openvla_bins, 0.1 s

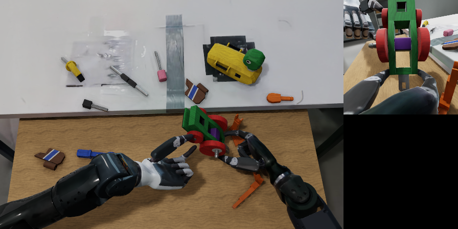R 128 84 953, -97 -2 24, 15 -83 54, 52, tips 0 96 172, 1 164 187, -13 98 116, -31 103 119, -51 105 116. L 46 64 862, 60 -71 37, 22 59 78, 40, tips 36 88 175, 37 144 185, 37 94 119, 53 96 115, 70 102 111. Camera 905, 0 -42 -91

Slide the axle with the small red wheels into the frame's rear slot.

129 128 128 128 128 128 5 128 128 128 128 128 128 128 128 128 128 128 128 128 128 128 128 129 128 128 128 128 123 128 128 128 128 128 128 128 128 128 128 128 128 128 128 128
